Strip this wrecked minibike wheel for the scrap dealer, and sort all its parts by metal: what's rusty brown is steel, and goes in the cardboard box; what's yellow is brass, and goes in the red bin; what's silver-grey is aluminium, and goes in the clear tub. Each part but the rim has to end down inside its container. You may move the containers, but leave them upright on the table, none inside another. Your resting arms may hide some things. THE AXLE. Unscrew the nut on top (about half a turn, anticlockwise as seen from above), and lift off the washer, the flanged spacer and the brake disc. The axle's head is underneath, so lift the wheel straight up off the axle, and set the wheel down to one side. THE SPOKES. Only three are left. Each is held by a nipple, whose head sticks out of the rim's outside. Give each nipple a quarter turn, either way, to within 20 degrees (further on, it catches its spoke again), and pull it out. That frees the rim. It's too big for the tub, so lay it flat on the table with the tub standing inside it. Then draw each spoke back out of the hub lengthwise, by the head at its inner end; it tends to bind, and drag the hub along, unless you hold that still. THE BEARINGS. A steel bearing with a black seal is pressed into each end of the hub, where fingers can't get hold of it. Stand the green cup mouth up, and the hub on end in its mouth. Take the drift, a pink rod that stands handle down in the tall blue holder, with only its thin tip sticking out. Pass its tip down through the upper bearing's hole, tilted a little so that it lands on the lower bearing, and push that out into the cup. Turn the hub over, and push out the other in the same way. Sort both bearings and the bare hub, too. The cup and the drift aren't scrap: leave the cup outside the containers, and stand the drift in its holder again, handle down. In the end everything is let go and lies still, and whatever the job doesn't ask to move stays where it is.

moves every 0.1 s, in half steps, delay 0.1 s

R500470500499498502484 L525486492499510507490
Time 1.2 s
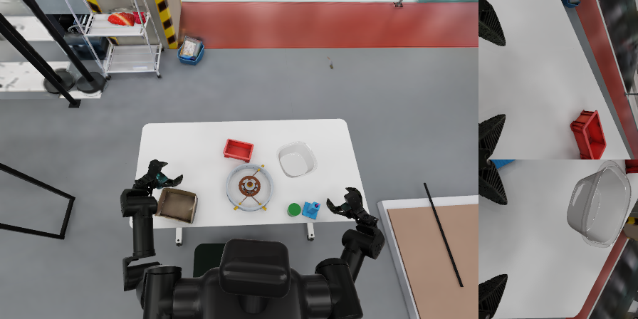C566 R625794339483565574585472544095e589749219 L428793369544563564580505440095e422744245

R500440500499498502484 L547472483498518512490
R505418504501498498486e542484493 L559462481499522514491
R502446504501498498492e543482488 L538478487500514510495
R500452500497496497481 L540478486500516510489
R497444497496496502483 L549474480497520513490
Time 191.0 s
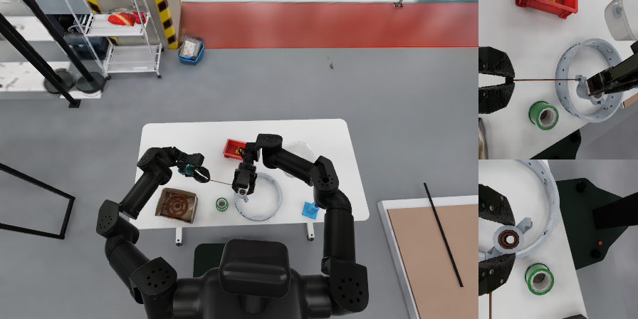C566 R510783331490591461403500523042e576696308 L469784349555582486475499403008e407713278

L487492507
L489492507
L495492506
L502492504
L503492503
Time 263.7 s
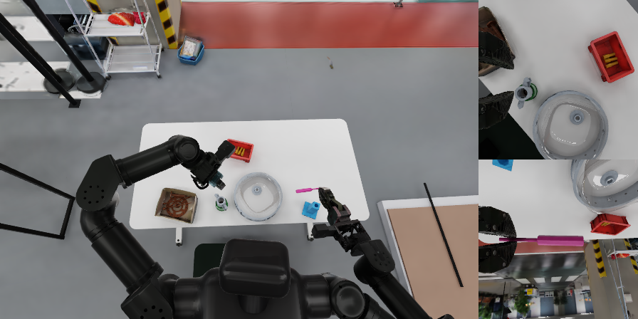C566 R592748329478543588500410544006e632689195 L481746332506599512578503438035e414658292

R512508492506492479496
R507506495509484463496
R504504498512474443496
R498504499512470438496
R501506498513470439496
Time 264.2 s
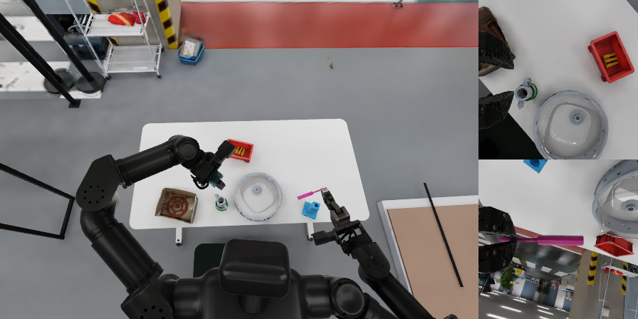C566 R593749327480542589462413532006e633685196 L481746332506599512578503438035e414658292

R503504500513470439496e507490511
R501506498512472438496e505494507
R502502501513472439496
R500504500513470439496
R503504500513470439496
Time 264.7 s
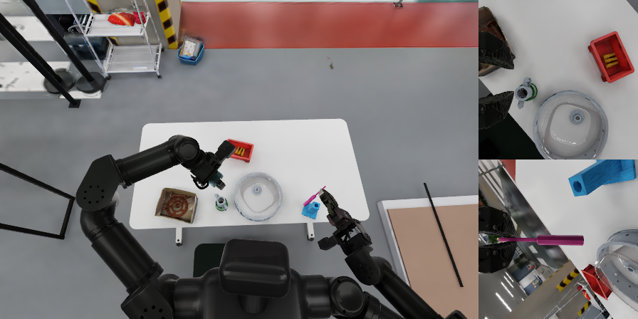C566 R593749327480542589415447506006e635681199 L481746332506599512578503438035e414658292

R502504501513470439496
R502504501513470439496
R502504501513472439496
R503502500508484465496
R500502500502496491496
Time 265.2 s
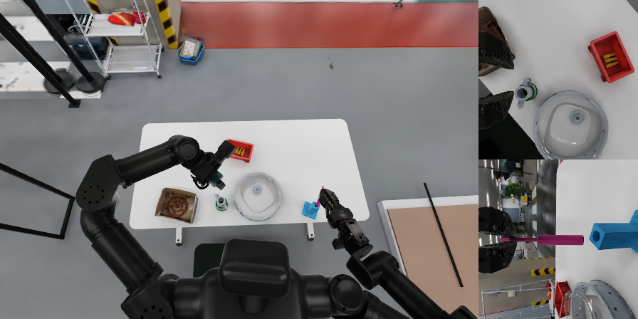C566 R594749327480542589402498479006e636678201 L481746332506599512578503438035e414658292

hold
hold
hold
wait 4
R501508498 L503528493504506495508
R501516496 L508556483508510491508
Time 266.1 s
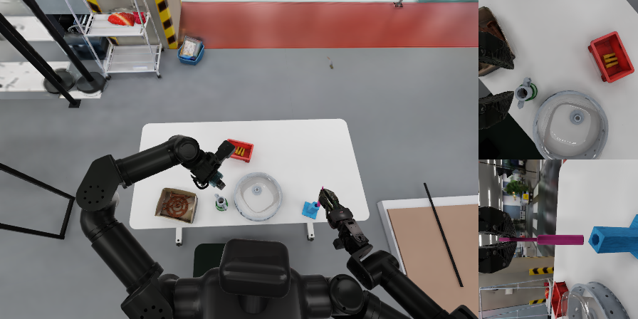C566 R594750327480542589402500478006e636678202 L481747333507599514578503438036e413659292

R502520494 L510572472506512489506
R501516498 L511572470504514488510
R499512504 L513572472504514488508
R499510507 L511568470505512491507
R499510507 L511568470506512489511
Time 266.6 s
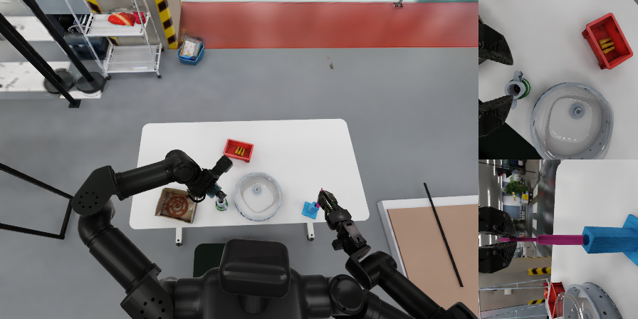C566 R594754327480542588402500478006e637679204 L483763329517597519572501430048e406671289

R499510507 L513572472506512489509
R497508507 L511570470506512489506
R498510509 L506542477501508493500e487538484
R498512509 L500516484
R502508494513498503496 L504502498
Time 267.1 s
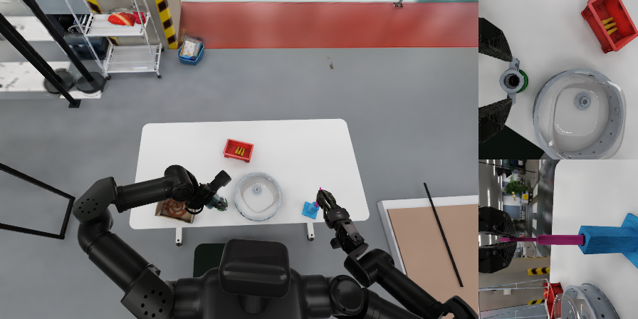C566 R594757329480542588402500478006e638682207 L485776324526594522566500425058e401681284

R503500480525498504496
R509508466526502506495
R506506467528502507495
R507512469525500507495
R506516477519500505495
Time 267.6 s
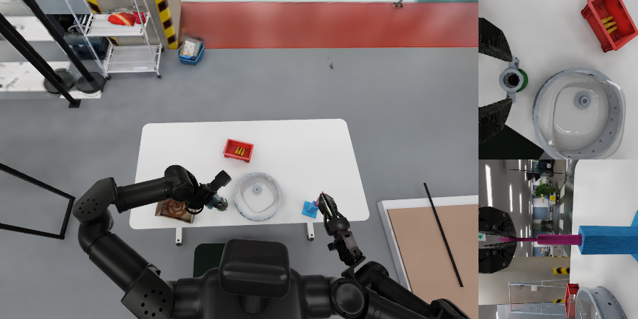C566 R595755324478519596403501478006e638687207 L485777324526594522566499424058e401682284

R505514484515500504495
R505508491507500503495
R505506491507500503495e485528480
R504504488512502502495e479538475
R506506487513502503495
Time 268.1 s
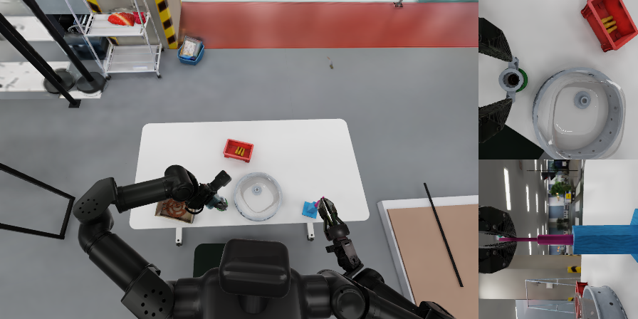C566 R595757319477506597403500477006e635697206 L485777324526594522565499424058e401682284

R504506488513502503495
R503506493509502502495
R503504497
hold
hold
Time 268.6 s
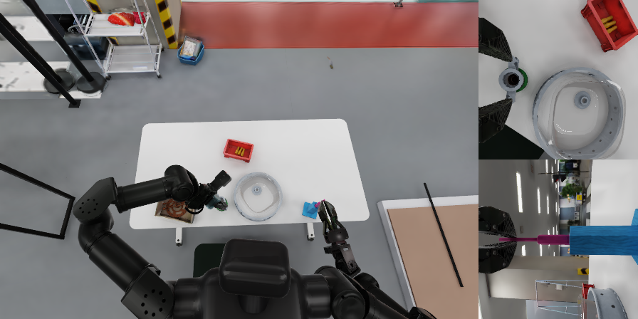C566 R596758318478500597403500478006e631704203 L485777324526594522565499424058e401682284

hold
R500524500 L500520500
R502550501 L500540500
R502538501 L499532494
R500532503 L499528494
R500536503 L500528500
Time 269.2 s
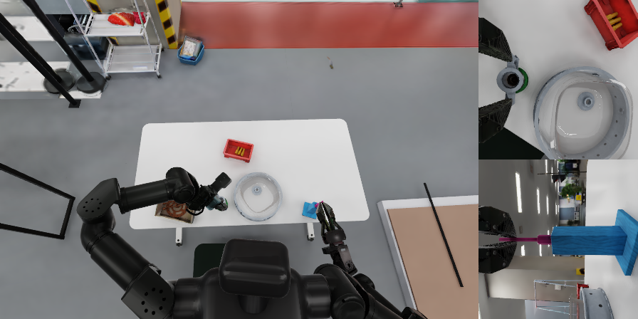C566 R596765318478500597403500478006e628710202 L485782325526594522565500424058e402685285

R500540503 L500534497
R500520503 L500520497
R499516502 L500508497
R499518502
R499520502
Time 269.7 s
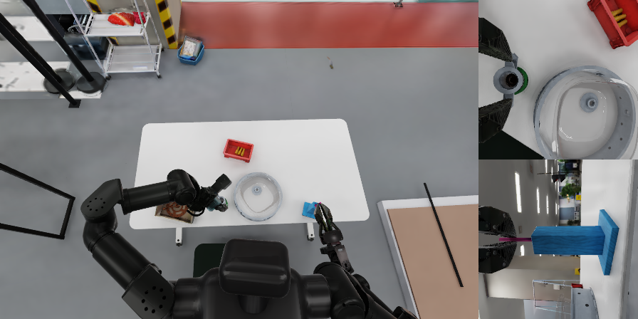C566 R596772318478500597403500478006e625716202 L485786324526594522565500424058e402686285

R500514503
R502514501
R502514501
R502514501
R500510503
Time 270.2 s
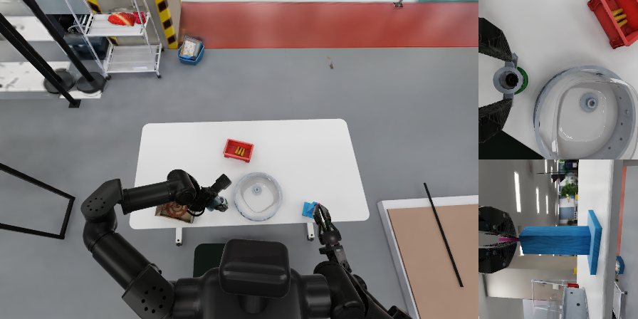C566 R596776318478500597403501478006e622719203 L485787324526594522565499424058e402686285

R502504501 L500500500500500500460
L500500500500500500460
L500500500500500500460
L500500500500500500460
L500500500500500500460
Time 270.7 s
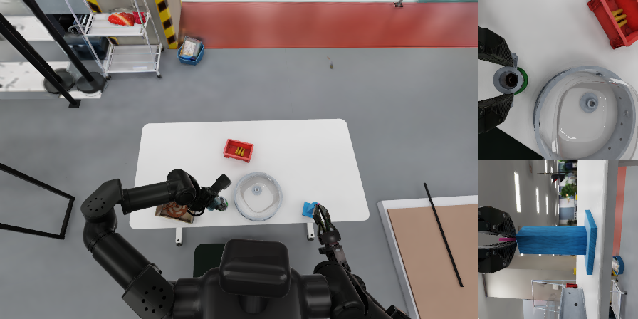C566 R596777318478500597403500478006e622720203 L485787324526594522565499424042e402687285

L500500500500500500460
R500500500500500500520
R500500500500500500520
R500500500500500500516
R500500500500500500507
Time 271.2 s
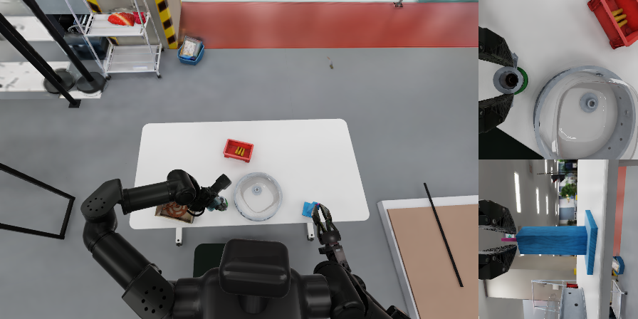C566 R596776318478500598402500478020e622720203 L485787324526594522565499424042e402687285

hold
hold
hold
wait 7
R507494472 L500478500
R512486443 L500458500
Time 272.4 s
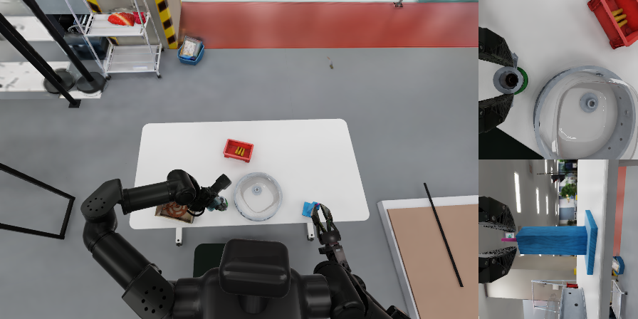C566 R597775317478499598402500478023e622719202 L485786323526594521566499424042e402686285

R515486427 L503442505
R508492455 L502462510
R507480459 L522472510503492500490
R510462452 L541476507502482501490
R512458440 L557470509503480500490
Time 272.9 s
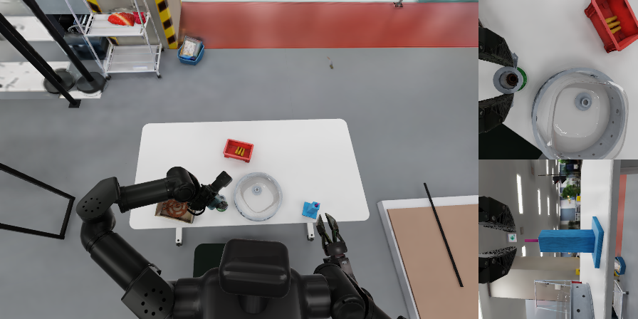C566 R599771305478499598402500478023e623713197 L487778324525594523569499428042e403683286

R506476461 L535482508500490500490
R500494484 L543492507500486500490
L560494512502474501490
L567496503500476500490e546532532
L566498501498476499490e549536529
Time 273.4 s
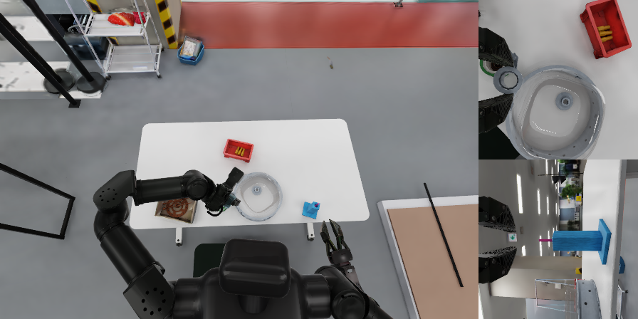C566 R601767299478500598402500478023e625706194 L499775326519594528581501441042e412685293

L573498505500472497490
L569496504501476498490
L567496503500476500490
L567496505498474499490
L564496503498478499490
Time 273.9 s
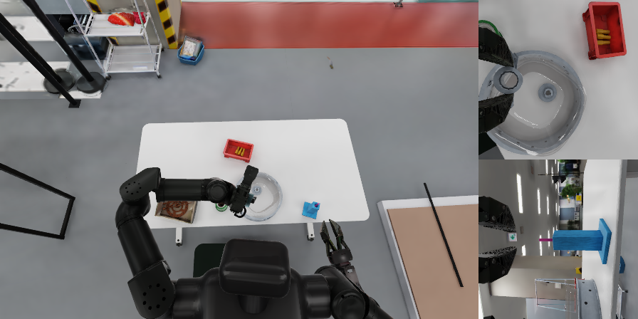C566 R600767298478500598402500478023e625706194 L515774328512594532593500463042e425692300

L537498502500488500490
L533496501500490500490
L532496505500488500490e539486516
L534496502501488498490e540480517
L523494506502490501490
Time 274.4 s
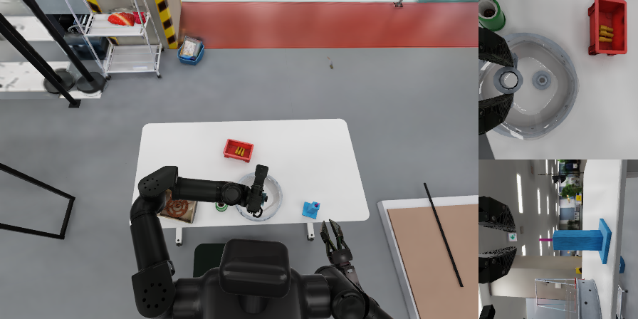C566 R600767298478500598402500478023e625706194 L526774328509594533597499476042e436695304

L519496505502494501490
L518496507502494501490
L516496505500494500490e524480509
L517496501500494500490e524476509
L513494506503494500490
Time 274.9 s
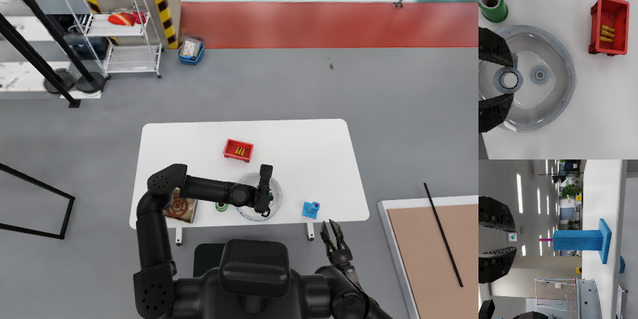C566 R600767298478500598402500478023e625706194 L530774328507594532598499482042e442693306

L510496503
L505498504
Le509486505
Le507486503
L500494503
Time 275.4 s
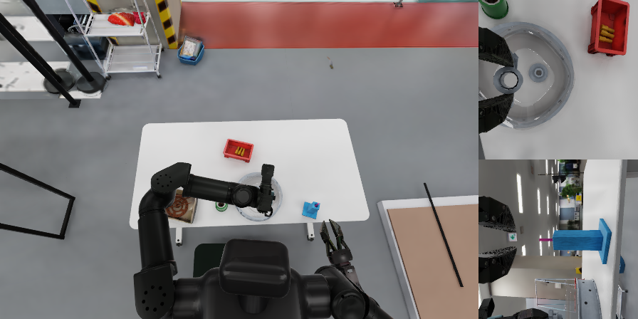C566 R600767298478500598402500478023e625706194 L531774329506594533599499484042e444691306

L502496501
L503496500
hold
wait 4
L499524502
L496548505
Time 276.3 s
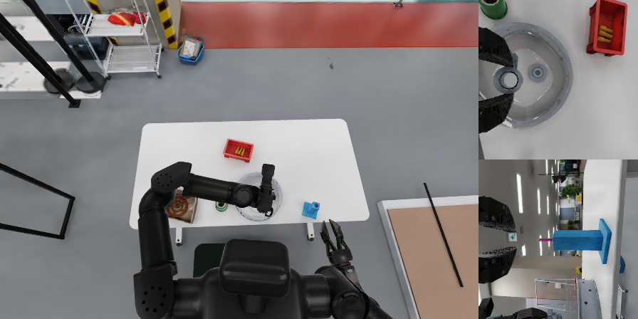C566 R600767298478500598402500478023e625706194 L532774329506594534599499484042e445690307

L493566502
L493564502
L496542499
L497534500
L500534500
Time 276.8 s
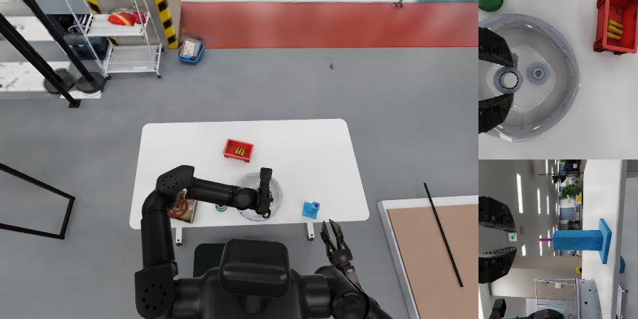C566 R600767298478500598402500478023e625706194 L531786330506594534599499484042e446695306

L498538499
L498524499
L498520499
L500520500
L498522499
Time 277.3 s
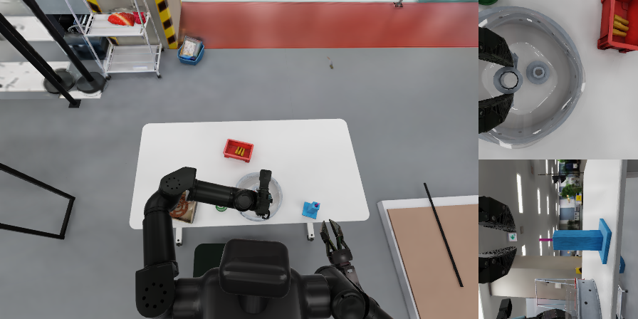C566 R600767298478500598402500478023e625706194 L531791330506594534599499484042e447698305

L498520499
L498520499e501522493
L498520499e501524493
L498516499
L497510500499498502514
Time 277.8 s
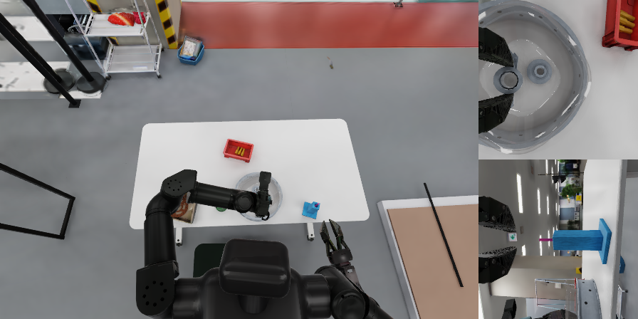C566 R600767298478500598402500478023e625706194 L531795330506594534599499484042e447701304

L499504502500500500513
L500502500500500500512
L498504499500500500506
L498504499
L498504499
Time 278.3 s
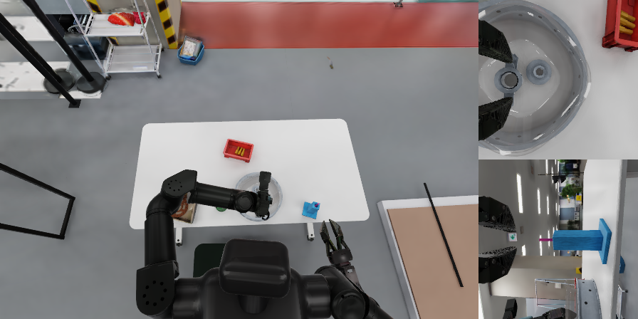C566 R600767298478500598402500478023e625706194 L531795330506594534599500484054e447701304

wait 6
L500460500
L500420500
L503392505
L501392506504500498500
L478424502517500491505
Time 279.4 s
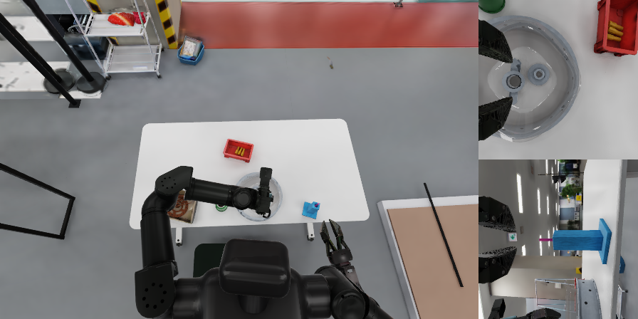C566 R600767298478500598402500478023e625706194 L530779330505594534599500485054e442696304

L456454501531498484505
L438486491534496483509
L440500485532496482507
L437510483531496484510
L437512483532496485507e440534460
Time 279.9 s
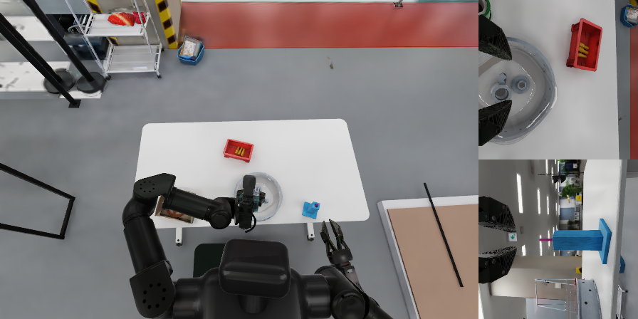C566 R600767298478500598402500478023e625706194 L518772332518576562598488486064e426699298

L435520479533494488510e450546457
L434526473535494492507
L435540466534494496506
L435548466534494499500
L458536476518496499500e475556444
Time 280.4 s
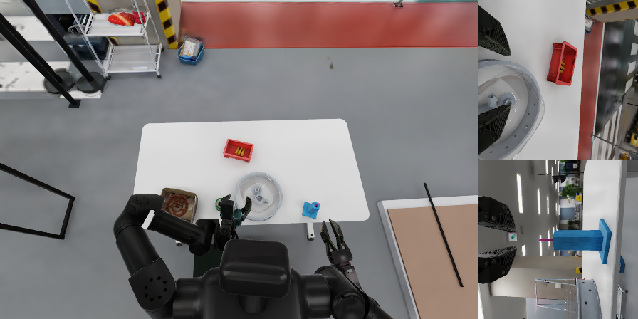C566 R600767298478500598402500478023e625706194 L505775328521551583598484485074e416710288

L463540476516494503500e479560437
L459534477527492504500
L460544470521492506500
L464544471521494506500e497556433
L467540474523494506500e497558423
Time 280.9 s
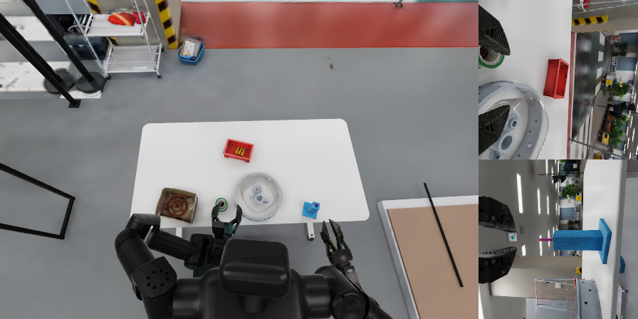C566 R600767298478500598402500478023e625706194 L495783322516530594599490487075e413725273

L460550470519492508500
L477528484510494503500
L484520487507496503500e501526454
L486516489512496502500e500528446
L477524484510494503500
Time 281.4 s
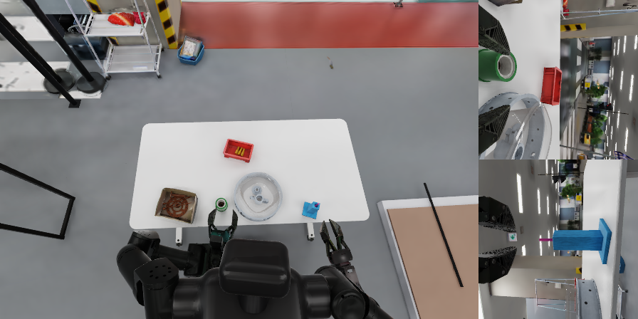C566 R600767298478500598402500478023e625706194 L489790318511519598599496489075e414734262

L485518490507496503500
L489512494507498503500e503518461
L491510495507498501500e501518454
L485514490504494501500
L489510494506496502500
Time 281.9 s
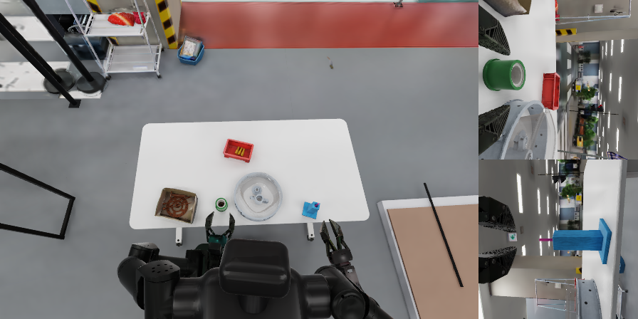C566 R600767298478500598402500478023e625706194 L485794315508512599600499492075e415739251

L494508495506498502500
L494506498e501510460
Le497508462
L491502498
hold
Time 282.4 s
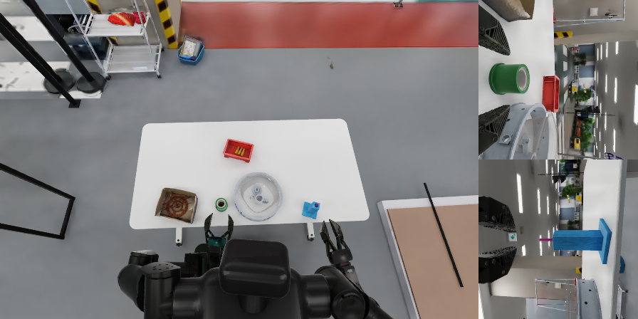C566 R600767298478500598402500478023e625706194 L484796314508509599600500492075e415740246

hold
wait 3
L501506521
L501510537
L498506534e507508488
L499504530e506508479
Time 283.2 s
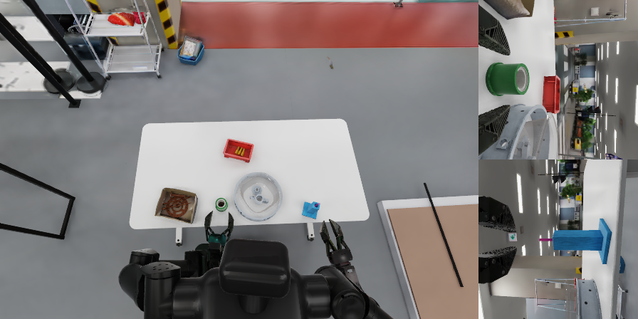C566 R600767298478500598402500478023e625706194 L485796319508509599600500492075e416741246

L495510522
L497508523
L500504516
L500502516
L501502518e507506488
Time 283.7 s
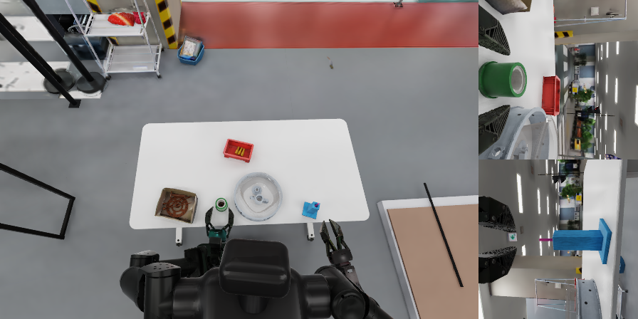C566 R600767298478500598402500478024e625706194 L484798323508510599600500492075e418742245

L501502518e508506486
L496506515
L499506514
L500502510
L499498507501498498460
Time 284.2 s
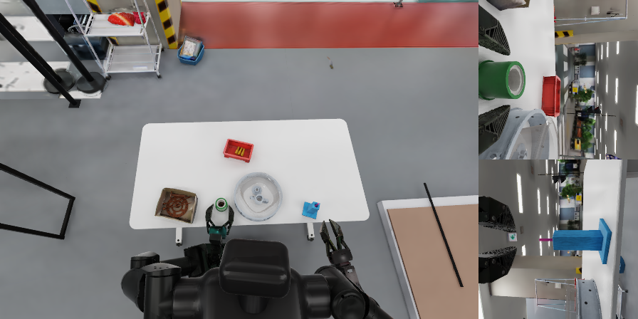C566 R600767298478500598402500478023e625706194 L484799326508510599600500492075e418743244

L501500506501500498460
L500500503500500500460
L499500502500500500460
L499500502500498500460
L499500502500500500460
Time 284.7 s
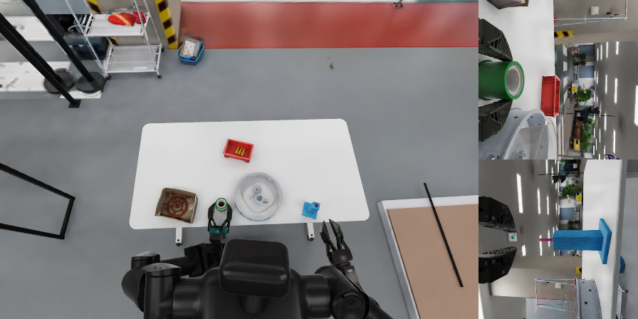C566 R600767298478500598402500478024e625706194 L485799327507509599600500493056e419743244

hold
hold
hold
hold
L499470502
L497440500
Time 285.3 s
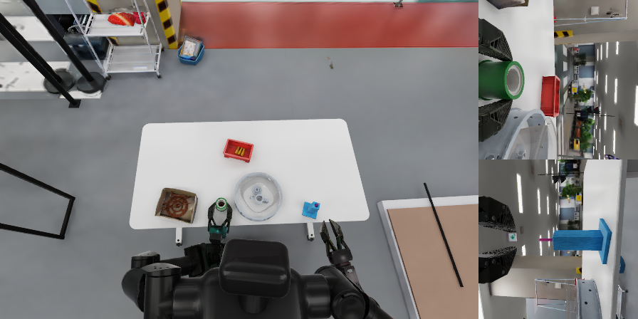C566 R600767298478500598402500478023e625706194 L484798327508510599600500492056e417742244

L488426503504510511490
L478436502505522519490
L463454504506526525490e424434496
L463464504506526528490e435434492
L462470503506524528490
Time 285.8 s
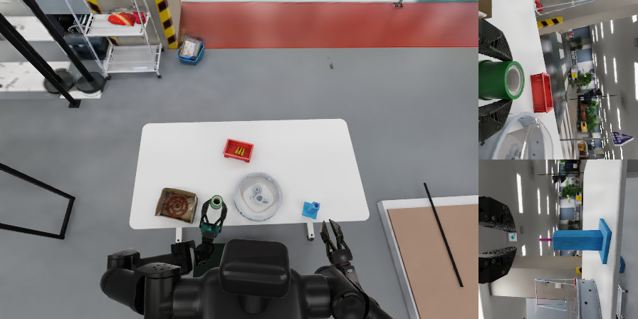C566 R600767298478500598402500478024e625706194 L478786327522511597595518476056e401728245

L463470504507526526490
L465472505507526526490
L463474504506526528490
L465476502506526528490
L463478504506526528490
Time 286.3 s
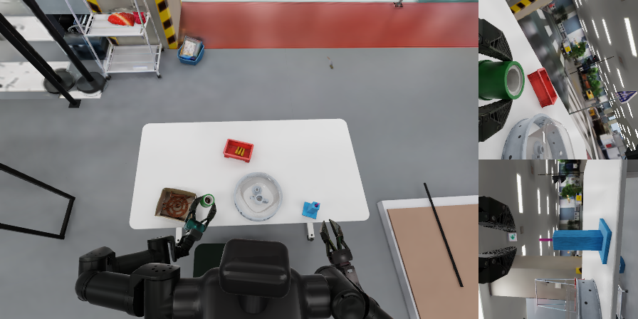C566 R600767298478500598402500478024e625706194 L469782327542516590580542456056e389711243

L463482504506526528490
L462482506506526528490
L462486506506526528490
L461486507509526527490
L461490507509526527490
